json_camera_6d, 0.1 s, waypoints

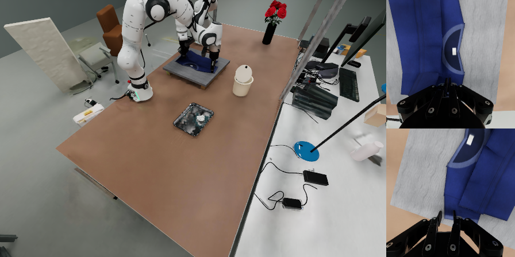R 166 -497 1308, 1 59 81, 21 -79 57, 35. L -76 -649 1388, 4 58 81, -59 67 -46, 7. Camera 862, -2 -59 -81
{"right": {"position": [0.166, -0.497, 1.308], "rotation": [-0.978, -0.159, 0.132, 0.206, -0.794, 0.572], "gripper": 0.035}, "left": {"position": [-0.076, -0.649, 1.388], "rotation": [0.810, 0.458, -0.367, -0.585, 0.670, -0.456], "gripper": 0.007}}

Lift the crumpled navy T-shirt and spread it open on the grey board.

{"right": {"position": [0.160, -0.491, 1.308], "rotation": [-0.972, -0.179, 0.150, 0.233, -0.786, 0.573], "gripper": 0.000}, "left": {"position": [-0.080, -0.643, 1.395], "rotation": [0.814, 0.459, -0.356, -0.581, 0.666, -0.469], "gripper": 0.007}}
